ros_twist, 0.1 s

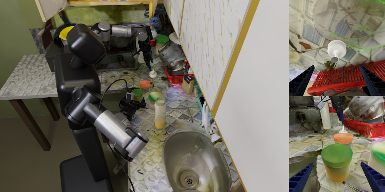R 317 26 73, 59 80 -12, 80 -59 0, 103. L 548 289 96, 19 -10 -98, 50 86 1, 102. Camera 14 -867 986, 27 67 -69, 92 -38 -1

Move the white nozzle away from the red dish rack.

right_twist: {linear: {x: 0.000, y: 0.000, z: 0.000}, angular: {x: 0.00, y: 0.00, z: 0.00}}
right_gripper: {position: 0.103}
left_twist: {linear: {x: 0.002, y: 0.001, z: -0.013}, angular: {x: 0.00, y: 0.00, z: 0.00}}
left_gripper: {position: 0.103}
